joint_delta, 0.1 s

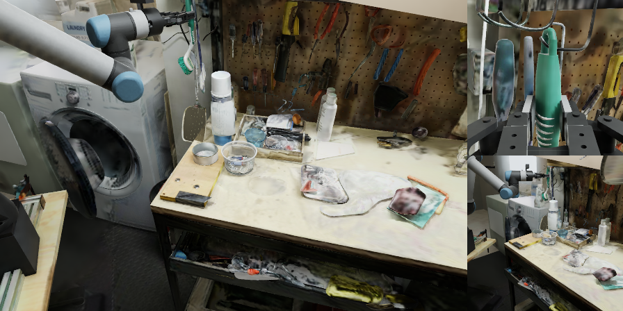R joints -178 -73 112 -218 -71 -7, 656 238 426, 94 35 -1, 35 -93 13, 19. Camera 391 -807 668, 30 75 -59, 93 -37 0

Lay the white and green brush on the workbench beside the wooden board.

R511500501499489500481
